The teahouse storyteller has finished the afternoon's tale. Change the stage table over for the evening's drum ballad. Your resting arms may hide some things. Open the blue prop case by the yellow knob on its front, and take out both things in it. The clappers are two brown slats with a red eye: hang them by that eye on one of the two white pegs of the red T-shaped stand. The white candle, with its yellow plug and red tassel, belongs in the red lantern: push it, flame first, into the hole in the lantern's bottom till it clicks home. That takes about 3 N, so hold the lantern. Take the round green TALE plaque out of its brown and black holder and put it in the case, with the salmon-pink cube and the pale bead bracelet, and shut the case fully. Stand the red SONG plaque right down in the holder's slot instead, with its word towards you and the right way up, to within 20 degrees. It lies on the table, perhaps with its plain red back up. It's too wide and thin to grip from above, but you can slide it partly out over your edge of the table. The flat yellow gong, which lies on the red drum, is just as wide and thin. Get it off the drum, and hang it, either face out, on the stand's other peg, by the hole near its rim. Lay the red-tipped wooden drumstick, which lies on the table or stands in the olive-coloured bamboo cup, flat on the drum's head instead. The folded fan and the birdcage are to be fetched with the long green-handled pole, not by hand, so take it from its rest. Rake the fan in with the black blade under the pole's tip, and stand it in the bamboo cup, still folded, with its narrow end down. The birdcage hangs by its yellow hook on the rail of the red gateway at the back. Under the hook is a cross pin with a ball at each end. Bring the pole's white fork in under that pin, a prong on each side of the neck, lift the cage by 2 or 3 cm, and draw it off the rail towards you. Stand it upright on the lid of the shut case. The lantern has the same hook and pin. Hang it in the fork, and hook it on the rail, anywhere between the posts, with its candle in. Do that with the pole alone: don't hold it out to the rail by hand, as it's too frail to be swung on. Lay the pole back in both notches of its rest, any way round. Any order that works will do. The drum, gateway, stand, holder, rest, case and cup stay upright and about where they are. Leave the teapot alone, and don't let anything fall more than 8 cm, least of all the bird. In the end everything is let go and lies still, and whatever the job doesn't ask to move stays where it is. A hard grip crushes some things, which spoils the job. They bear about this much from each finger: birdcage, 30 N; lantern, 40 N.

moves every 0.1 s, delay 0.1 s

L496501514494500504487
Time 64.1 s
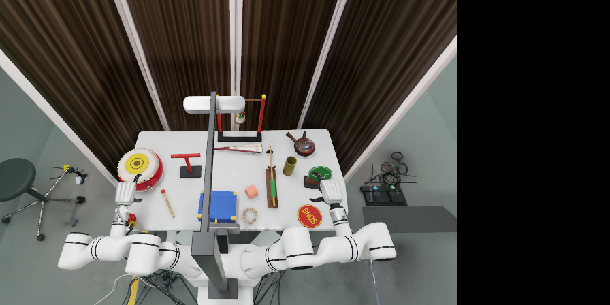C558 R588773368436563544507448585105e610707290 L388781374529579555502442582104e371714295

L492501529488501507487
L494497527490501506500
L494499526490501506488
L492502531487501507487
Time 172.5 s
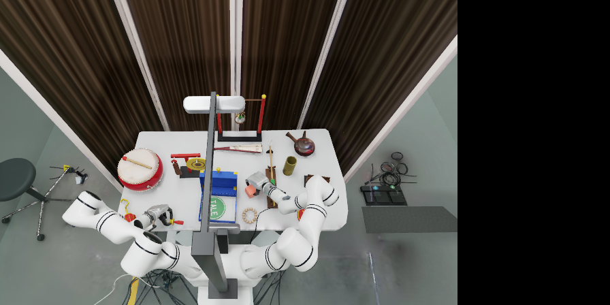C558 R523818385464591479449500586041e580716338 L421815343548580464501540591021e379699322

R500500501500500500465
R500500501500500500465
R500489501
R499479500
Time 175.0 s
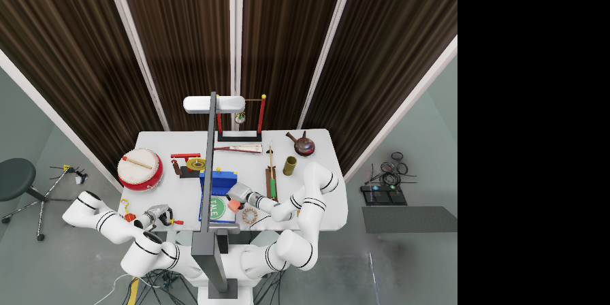C558 R497795356474591468424501565041e572698343 L421815343548580464501540591021e379699322

R469499486499488501490
R469501488499486500490
R466503490499483500490
R477502494500488500490
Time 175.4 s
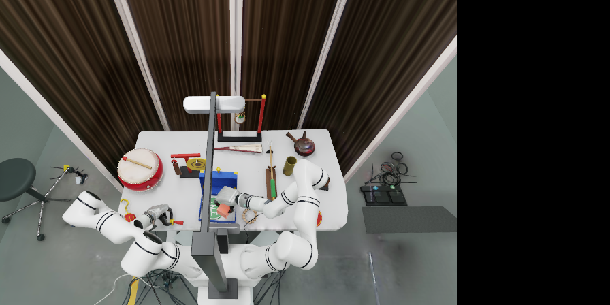C558 R484795351481590462412502548041e565699346 L421815343548580464501540591021e379699322

R480508502500493500490
R474515509500494500490
R474513508501494500490
R481517510500494500490
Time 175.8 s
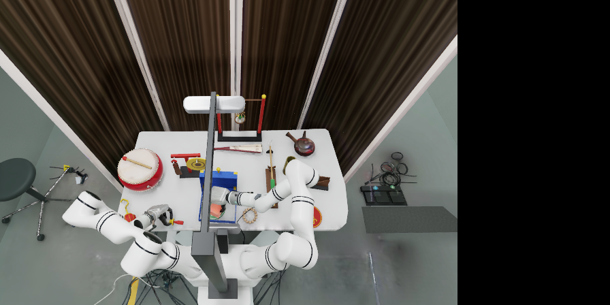C558 R475800354484591461408502540042e560703348 L421815343548580464501540591021e379699322

R486521516499495500490
R491521517500496499490
R495514509500497500490
R498513503
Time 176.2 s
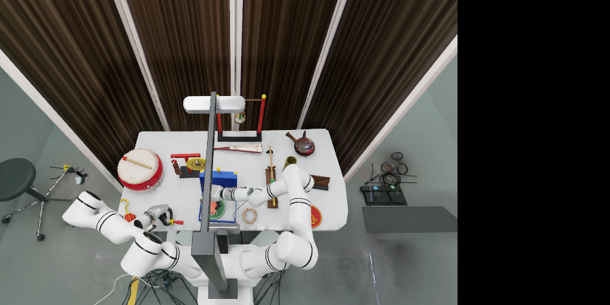C558 R471807360486590459406502535042e559712347 L421815343548580464501540591021e379699322

R499515501e497513498
R499514500e495511499
R500508500
R500506500
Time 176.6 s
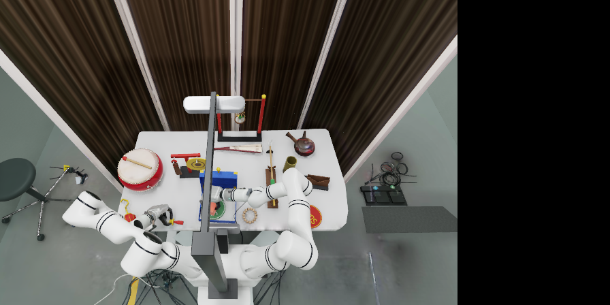C558 R470811360486590459406502535042e558717346 L421815343548580464501540591021e379699322

R500507500
R500509500
R501509500
R501509500
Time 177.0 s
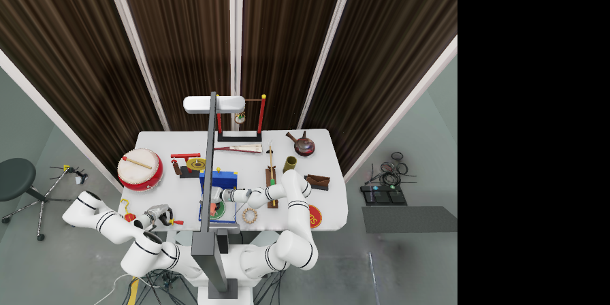C558 R470814360486590459406502535042e558719346 L421815343548580464501540591021e379699322

R501508500
R501504499500499499533
R501502499500499499533
R501501500501500500520
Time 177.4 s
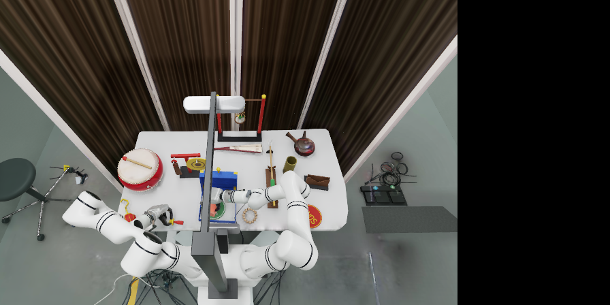C558 R470816360487590459406502534058e557721345 L421815343548580464501540591021e379699322

R501501501501500500506
hold
hold
hold
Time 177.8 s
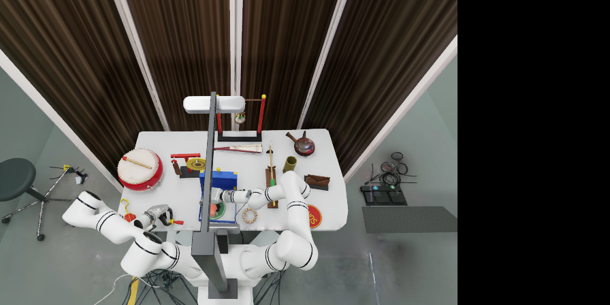C558 R470816360487590459406502534060e558720345 L421815343548580464501540591021e379699322

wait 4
R504486505
R508471510
R517471504501506500483
R525480491502510500483
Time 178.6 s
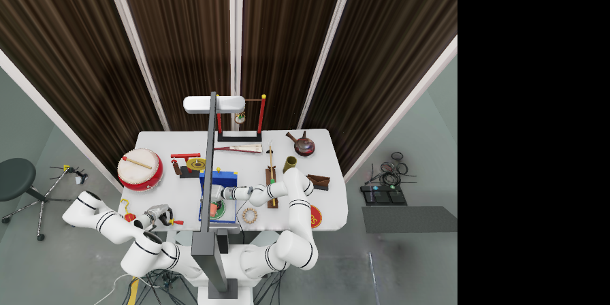C558 R473808362487592464406501534058e561714346 L421815343548580464501540591021e379699322

R525489483496512500494
R526492488499511499484
R527492486501511500484
R530495482500512500500
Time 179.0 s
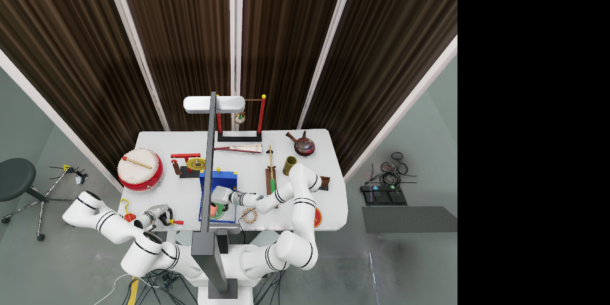C558 R484804354482591464412502548032e566708346 L421815343548580464501540591021e379699322

R533499491501513500500
R536503497501514500500
R535504499501513499500
R531508505501512499500
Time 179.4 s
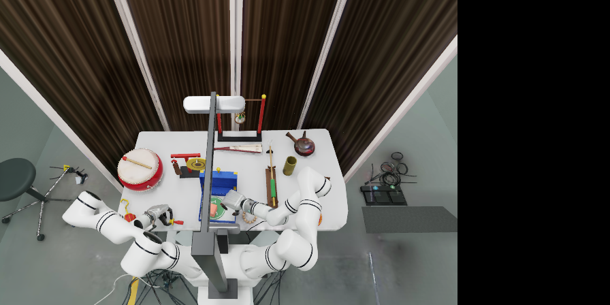C558 R498805351477592469422501563032e573710342 L421815343548580464501540591021e379699322

R529512514501512500500
R529514516501511500500
R527514515501509500500
R523513514501508500500
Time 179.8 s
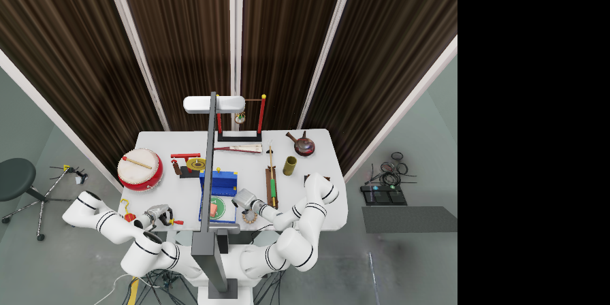C558 R509810358472593475433500574032e579714338 L421815343548580464501540591021e379699322

R519511513501507499500
R514508510501505500500
R510506507500504500500
R506508503
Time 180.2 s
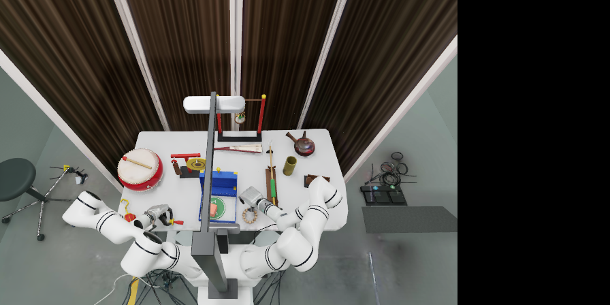C558 R516813362471593478439500579032e582717336 L421815343548580464501540591021e379699322

R502509501500502500500
R501509500
R501508500
R502507500500501500500
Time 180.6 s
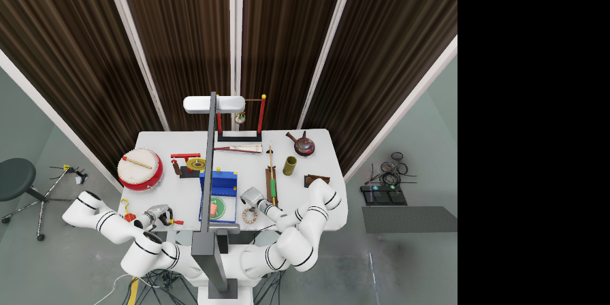C558 R516817363471593479441500580032e582720335 L421815343548580464501540591021e379699322

R501507500
R501507500500502500500
R501505500
R500503500
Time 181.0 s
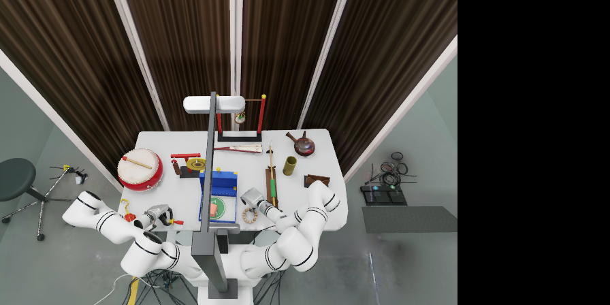C558 R517819363471593479442500581032e581722335 L421815343548580464501540591021e379699322

hold
hold
hold
R499506498
R497511497
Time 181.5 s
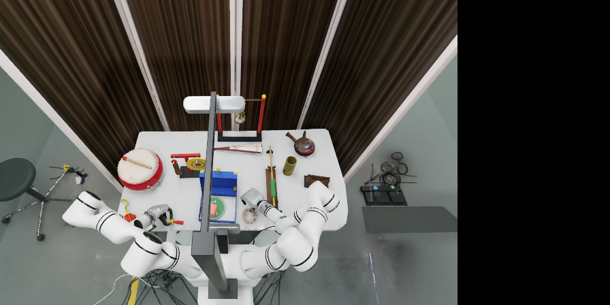C558 R517821363471593480442500582032e581724334 L421815343548580464501540591021e379699322

R495514495
R495514496
R497508497500500501470
R498502498500499501470
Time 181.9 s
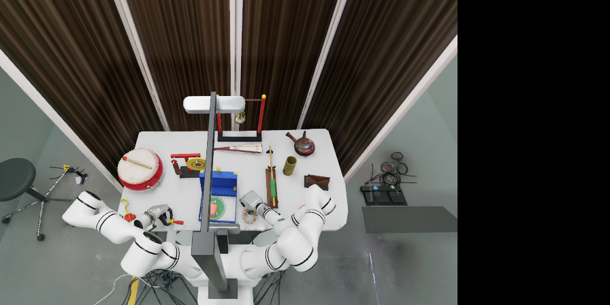C558 R515825362470593480442500582005e579728333 L421815343548580464501540591021e379699322

hold
hold
hold
hold
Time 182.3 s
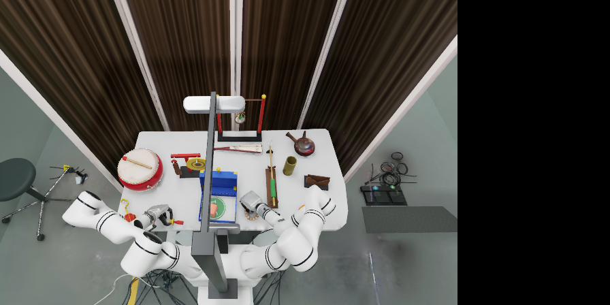C558 R515825362470593480442499581000e580727333 L421815343548580464501540591021e379699322

R501491500
R501481500
R500475502
R500473504
R500484504
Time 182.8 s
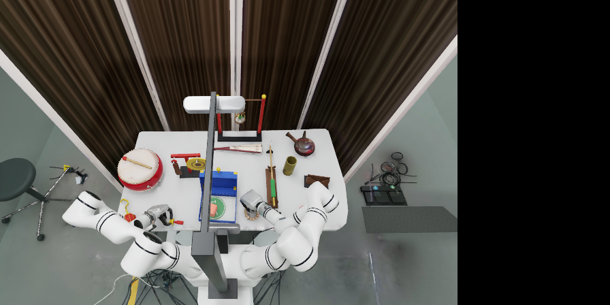C558 R515817360470593478441500581000e581723334 L421815343548580464501540591021e379699322

R500494504
R500498501
R499498501
R499499502
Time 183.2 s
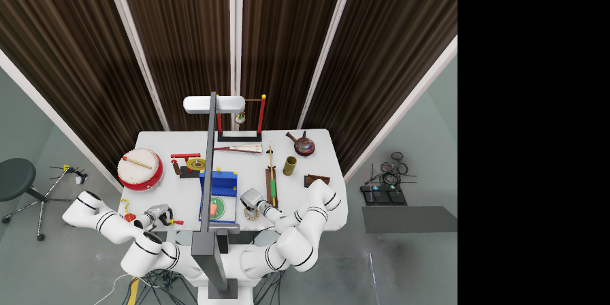C558 R515816361470593479442500581000e582720335 L421815343548580464501540591021e379699322

R499499502
R499499501
hold
R500506501
R499514500
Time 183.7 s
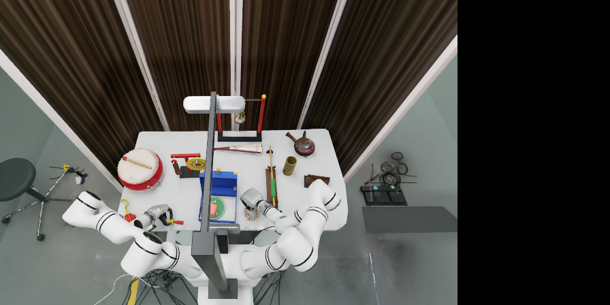C558 R515816362470593480442499581000e581721335 L421815343548580464501540591021e379699322

R499516499
R499514497
R500511498
R501507498
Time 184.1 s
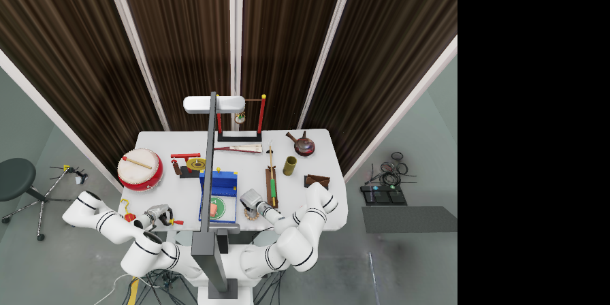C558 R515822362470593480442499581000e580725334 L421815343548580464501540591021e379699322

R501503498499500499530
R501501498499500499530
R500500499500500500517
R500500500500500500505
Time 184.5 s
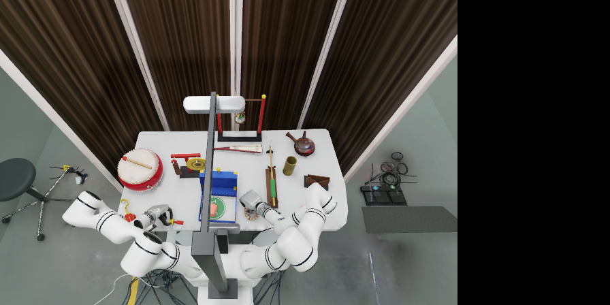C558 R515822362471593479442500581022e580725334 L421815343548580464501540591021e379699322

hold
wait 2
R504495502
R507489505
R506491505
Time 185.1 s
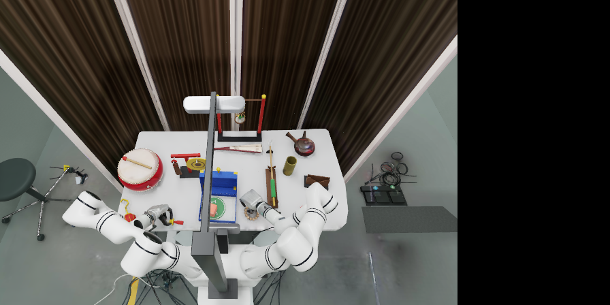C558 R517821362471593479442500581022e581724334 L421815343548580464501540591021e379699322

R502497502
R499499500
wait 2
R500500503500496501500
R501500506499491502500
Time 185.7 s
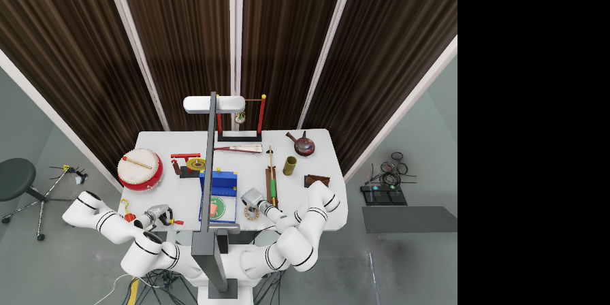C558 R516820363470593478441500580023e582721335 L421815343548580464501540591021e379699322

R504500507499491500500
R504501506500490499500
R502501506499489500500
R504501506500491500500
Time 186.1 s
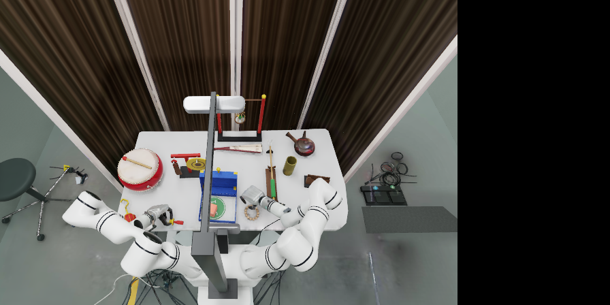C558 R517820366471591471430500572023e582718336 L421815343548580464501540591021e379699322

R504501503501495499500
R502501499
hold
hold
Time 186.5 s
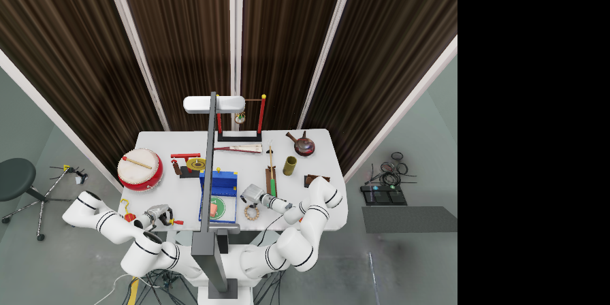C558 R517819366473592471427500569023e582717336 L421815343548580464501540591021e379699322

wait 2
R500507498
R498512497500502500500
R496515494
R495514494
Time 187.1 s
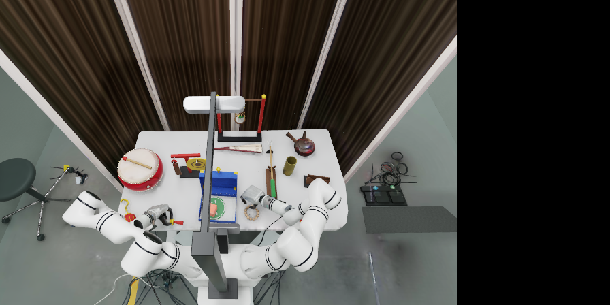C558 R517823365473592471428500570023e581720335 L421815343548580464501540591021e379699322

R497508497499500500473
R498503498499500500473
hold
hold
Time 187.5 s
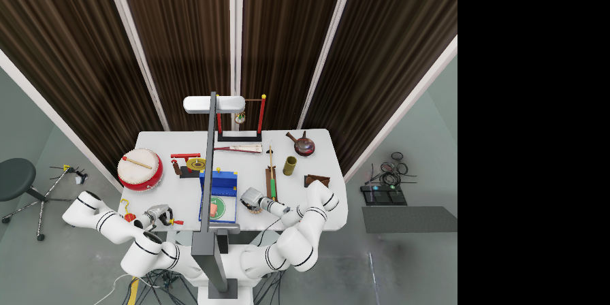C558 R516825365473592471428501570000e581722335 L421815343548580464501540591021e379699322

hold
hold
R500490500
R500480500
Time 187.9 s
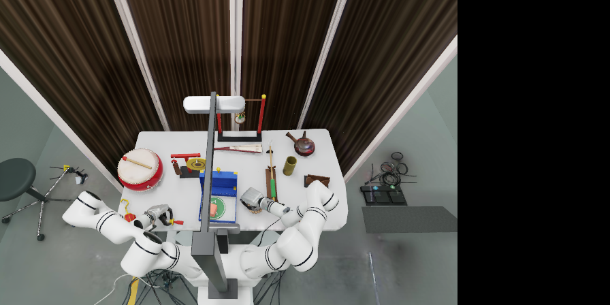C558 R516824364473592470428501570000e581720335 L421815343548580464501540591021e379699322

R500474503
R500475503
R500485502
R500495501
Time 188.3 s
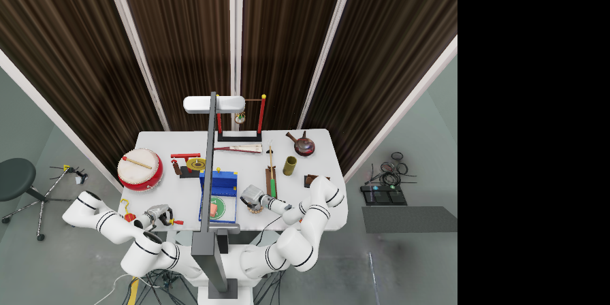C558 R516816364473592471428501570000e583714336 L421815343548580464501540591021e379699322

hold
hold
R500506501
R500513501
R499515499
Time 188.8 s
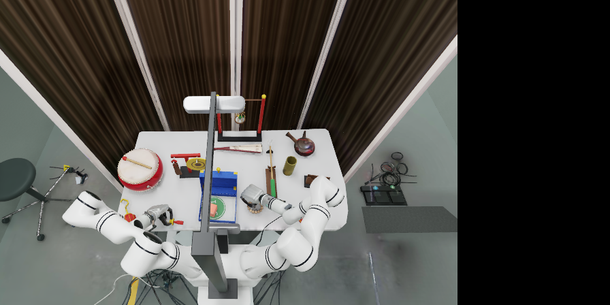C558 R517818365472592471429501570000e582715336 L421815343548580464501540591021e379699322

R499514497
R499511498
R500506498500499500530
R500502499500499500530
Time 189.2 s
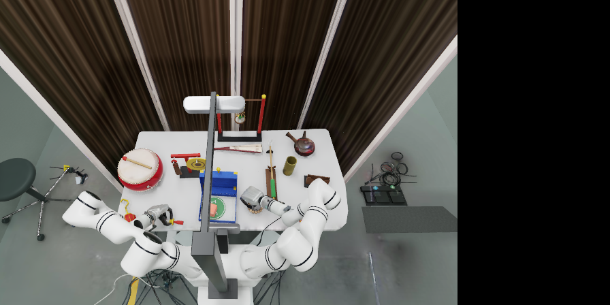C558 R516822365473592471428501570009e582719335 L421815343548580464501540591021e379699322

R500501499500500500517
R500500499500500500505
hold
hold
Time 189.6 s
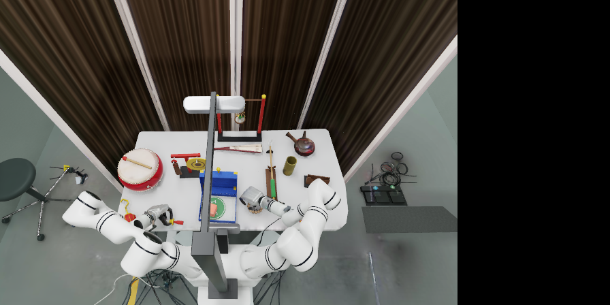C558 R516822365473592471428501570022e582719335 L421815343548580464501540591021e379699322

hold
R503494503
R507489507
R505492507
R502497503
hold
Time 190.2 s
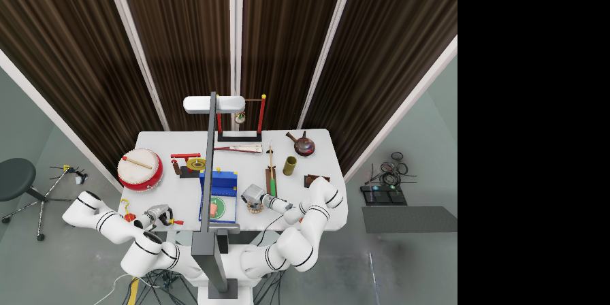C558 R518820366473592471428501570022e583717336 L421815343548580464501540591021e379699322

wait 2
R499500502505496498500
R500500504510492495500
R500500504512490493500
R501501504512490493500
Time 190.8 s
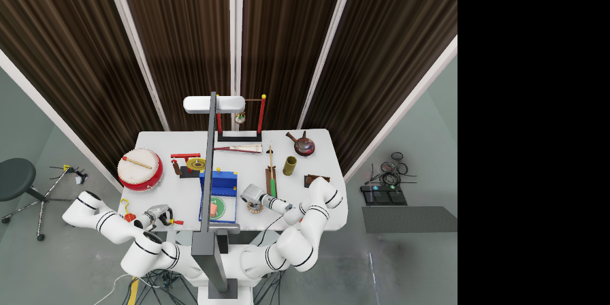C558 R519820368482596480422498562023e582717336 L421815343548580464501540591021e379699322

R500500504511491494500
R501501503511491493500
R500500504512491493500
R500500504511491494500
